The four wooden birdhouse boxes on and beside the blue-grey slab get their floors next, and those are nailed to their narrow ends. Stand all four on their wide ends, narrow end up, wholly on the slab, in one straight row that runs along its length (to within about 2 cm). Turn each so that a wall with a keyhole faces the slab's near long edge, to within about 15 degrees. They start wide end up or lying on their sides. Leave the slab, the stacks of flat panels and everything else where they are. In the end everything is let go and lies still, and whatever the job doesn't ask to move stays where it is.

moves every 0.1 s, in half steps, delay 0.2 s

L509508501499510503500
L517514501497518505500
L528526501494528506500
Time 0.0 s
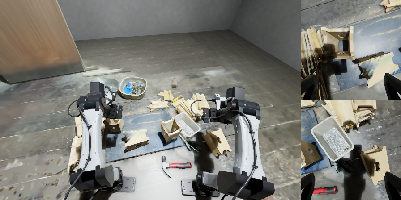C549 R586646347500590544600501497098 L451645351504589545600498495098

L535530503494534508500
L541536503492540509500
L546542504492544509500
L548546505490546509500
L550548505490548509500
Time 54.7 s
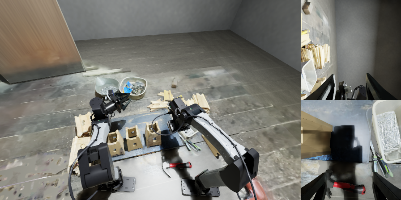C549 R541670343492597523595501531066 L473637377578495563496400498045

R571512473492482509507
R565510475494482508500
R565512473496482508507
R565512473497482509507
R558512473499484509505
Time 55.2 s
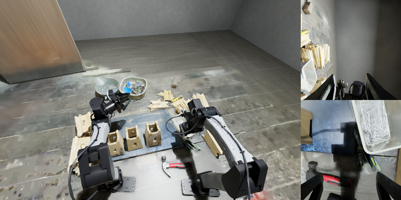C549 R558674341489598518595505531076 L473637377578495563496400498045

R558514473501484508508
R558516473503484510507
R551512477503486510500
R553512481507486508507
R553514483508484506507
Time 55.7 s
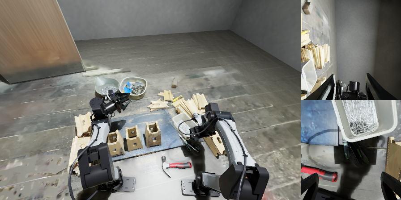C549 R574678336487598515595507530088 L473637377578495563496400498045

R551514483508486506505
R556514486512486505500
R557514488514486504500
R555518488514486504500
R557520488514486504500
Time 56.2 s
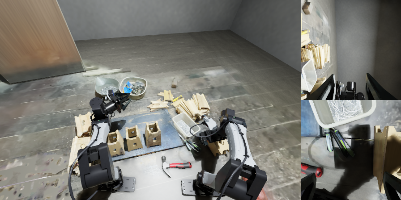C549 R589682333487598517595507530095 L473637377578495563496400498045

R560522489516486503500
R560522491515488501500
R558522490515488501500
R551518494515490501500
R544518492516490503500
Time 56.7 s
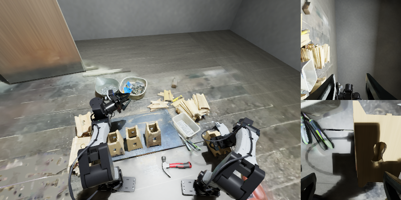C549 R604687328490597523596504528095 L473637377578495563496400498045

R534514495516490503500
R515508501512490505500
R509506503510492505500
R505504503510494505500
R508504499510498505500
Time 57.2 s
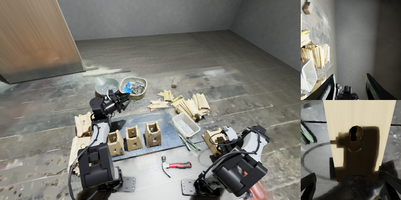C549 R615690326492596528596500528095 L473637377578495563496400498045

R506504498508498506500
R504506499508498506500
R502506499507498508500
R502506499507498508500
R500504500507496508500
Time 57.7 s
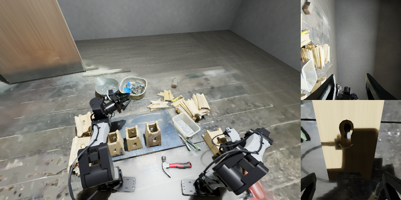C549 R618691325493595529596498527095 L473637377578495563496400498045

R497502503508496506500
R494498506508496506500
R490498508508494506500
R487498506507496508500
R487498506507496508500
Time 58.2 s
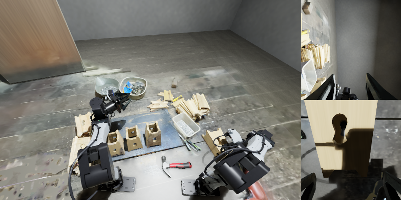C549 R620692323494595530597498525095 L473637377578495563496400498045

R487498506507496508500
R487498504504496507500
R488500502502496506500
R492500501
R493502498
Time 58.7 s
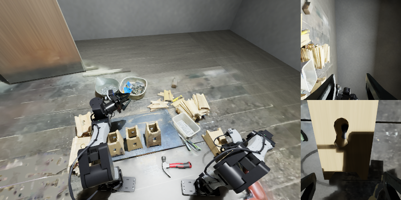C549 R620691324492594532596499527095 L473637377578495563496400498045

R496500499
R497498499
hold
hold
hold
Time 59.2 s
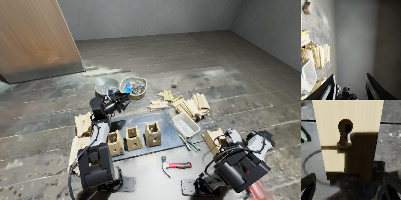C549 R619692324489594532596501528095 L473637377578495563496400498045

hold
R497510505501502497500 L508500499506496504500
R495522510503504497500 L517498501511494507500
R494534513503504497500 L530500496514492512500
R497536516503504495500 L537502492517490513500
R504536518504504494500 L545502483520488517500
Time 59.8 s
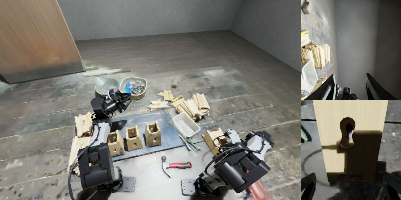C549 R617694324488594532596503528095 L475638378578495562497400496045

R508542518504506494500 L551502481523488518500
R507548516503506495500 L553504481523488518500
R507550516501504496500 L553506481521486518500
R507550516 L551508481521486518500
R507548515 L548508480521486520500
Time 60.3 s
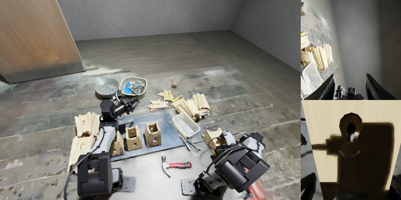C549 R616702326489594533596502527095 L488638374578495562506401484045

R506544511 L546510481523486520500
R507536508501502496500 L544512481521484520500
R509524508 L546512479521484520500
R508516506 L545508477521486520500
R506512506 L543508478523486520505
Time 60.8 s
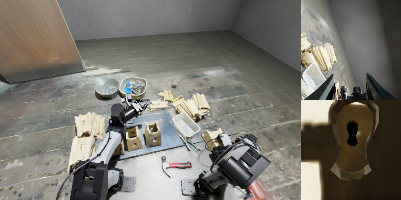C549 R615710327489594533596502527095 L501640368578495563517405472045

R505512503 L541510478523486520505
R503512503499504498460 L541512476521486520500
R503512501497504499460 L541508476521486520500
R502510499498504501460 L538504475523486520500
R500510500498502501460 L536506474523486520500
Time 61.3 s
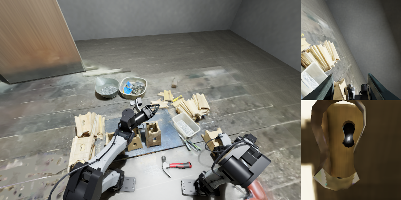C549 R616710328490594533596501527079 L514641362577496563527412461050

R501506497498504501460 L536512474523486520500
R501504497 L535510472523486520500
R499492496 L535506472525486519500
R499482496 L535504472525486519500
R499464496498504501490 L533504472527486519500
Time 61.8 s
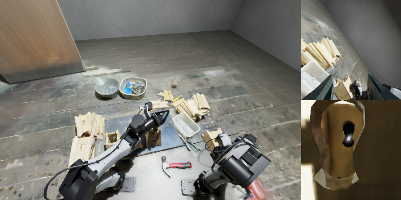C549 R616710328490594533596501527080 L526644354578497563537421451050

R499444496499506503490 L535504472527486519500
R505424503501514502490 L537508471525488519500
R514408510504522501490 L538510469525490519500
R511406515506534504490 L532506471524492515500
R505410515506544511490 L529504474521492514500
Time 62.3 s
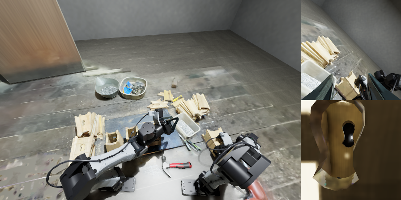C549 R615706327488594531597505523080 L537645345578498563545433441050

R487412517507550516490 L522500478518494509500
R474410523508552518490 L519498481515496508500
R457408529511552522490 L508494491511496503500
R443406533514552523490 L500492500509494501500
R454424527515540520490 L495490504506494500500
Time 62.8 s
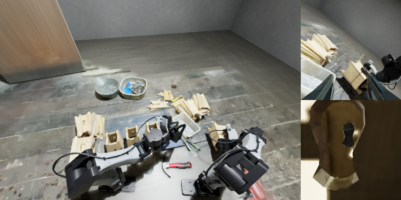C549 R614693329490594533599512498080 L545648338579499562550442435050

R448426527515538520490 L495490504506496498500
R445424531516538522490 L497492503
R447426532516534518490 L497492503
R443416533521536518490 L497494503
R443414533521540520490 L496498501
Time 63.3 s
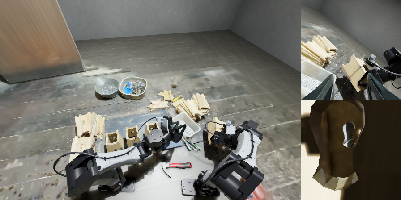C549 R603684333485592537593525475080 L545647338578497563550444435050

R453424530520534517490
R451420531521536520490
R449416531522542522490
R459424528522534516490
R455416529525536517490
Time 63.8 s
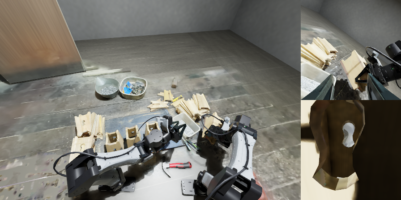C549 R591676336482589543583537457080 L544646338578496563551444434050

R452414528526540521490
R463424529524532515490
R463418529526536517490
R462412531527542519490
R474420530527534512490
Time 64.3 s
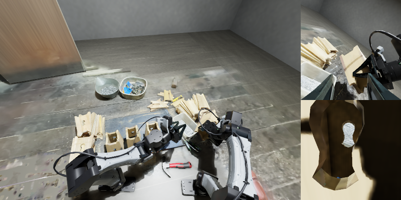C549 R579668338479584549567549445080 L544647338578496563551445434050

R474410531532538515490
R475406533535544518490
R462398533538546521490
R464394533542544524490
R488404533540540519490
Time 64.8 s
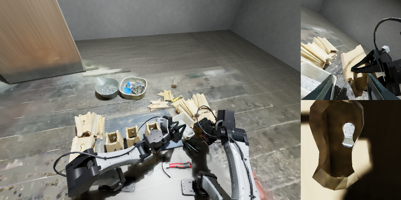C549 R569662338478580555549558435080 L544647338578496563551445434050

R497408535537538517490
R496410533537534515490
R493410532538528515490
R497410530540526512490
R503412528539524510490
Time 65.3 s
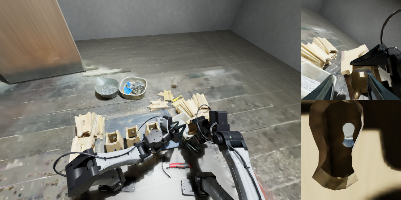C549 R562656339479575562531566432080 L544647338578496563551445434050

R500416527537518509490
R500418525536516507490
R500416525536514507490
R499414523536514507490
R504416524535512505490
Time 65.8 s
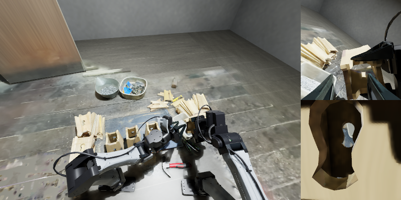C549 R558653339479571567520570432080 L544646338578496563551444434050

R508422525535510503490
R512426523534510502490
R512428523534508500490
R512428523534508500490
R509430522532506500490
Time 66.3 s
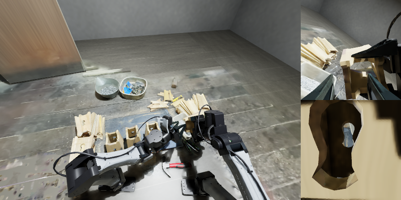C549 R557651340479569569517572432080 L544646338578496563551444434050

R509436520530506501490
R506452517523504501490
R502474514515502499490
R499490509
R497498505
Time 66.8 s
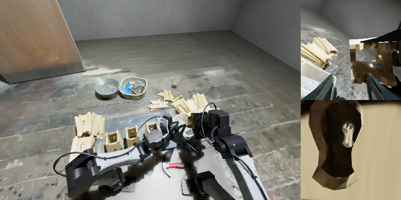C549 R559643342482560578514580442080 L544646338578496563551444434050

hold
R498504501
R498504501
R500506500
R499504498
hold
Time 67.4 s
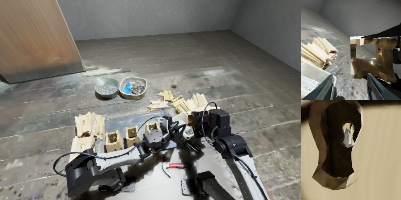C549 R559642343482558579514581444080 L544646338578496563551444434050

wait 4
L517500513496506501500
L533500525492514502500
L545496536492514502500
L551484540494512500500
L549478535499510498500
L548476531501508496500
L546478531501504497500
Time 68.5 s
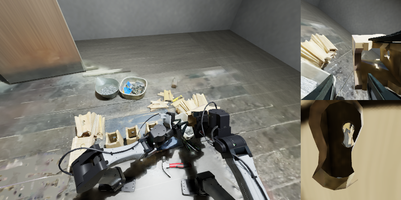C549 R559642343482558579515581444080 L549648343580500560549443435050

L544476532503504495500
L536472528504502494500
L530472526504502494500
L521476518504502494460
L516476516504502494460
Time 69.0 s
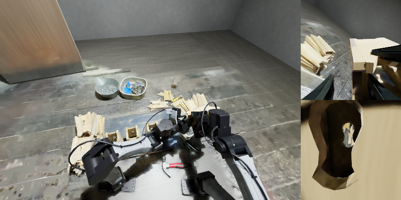C549 R558642343482558579515581444080 L557647348581501559548442434050

L511484513503500497468
L509494516502498499488
L507494516499498498489
L507492515499498498489
R498500501498500501519 L507492515
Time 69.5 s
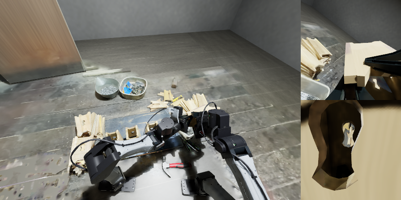C549 R559643343482559579515581443080 L559644348582498557546443432012

R498500501498500501519 L506492513
R498502492496496501517 L506492511
R500506487494496500500 L502480506502498493490
R502496466493492498500 L502464499507500489490
R506488448491490499500 L502462499507500489490
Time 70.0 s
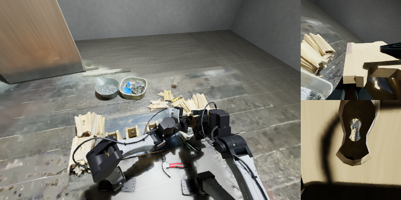C549 R558643342481559579515581443097 L559648350581503558549442435012

R521470436493496498500 L503466497508502493490
R533464434493502498500 L504474494509504495490
R538464435492506496500 L505486490508506499490
R529478448492504496500 L501498491508510512490
R517494463492502494500 L497506490507514523490
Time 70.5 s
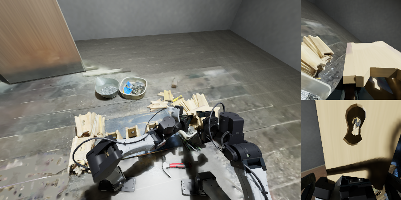C549 R562633334480555581515584448097 L560646350581501558548442434012

R510510474489500493500 L490508495507518534490
R510506480493500492500 L482504495506522538490
R513496483498502492500 L475498493507524542490
R516490484502504493500 L472496490508526544490
R511494488500504494500 L470500486509528546490
